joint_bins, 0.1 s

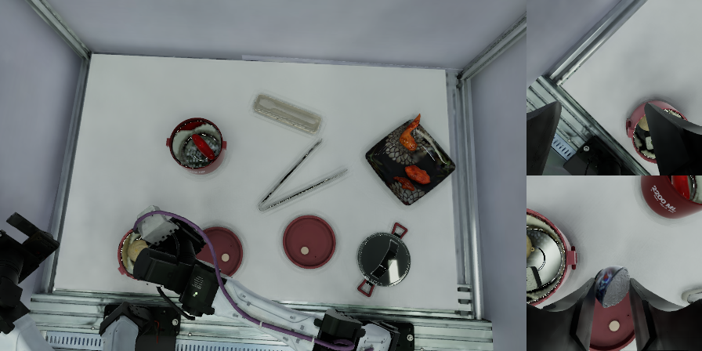R joints 72 126 113 -37 28 17, 234 196 155, 63 39 -67, 64 -74 18, 36. L joints 46 61 72 -62 0 0, 170 488 256, 44 46 -77, 72 -69 0, 89. Camera 197 -1 1009, 21 1 -98, 6 -100 0

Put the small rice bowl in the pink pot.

131 139 144 126 130 129 0 128 128 128 128 128 128 255
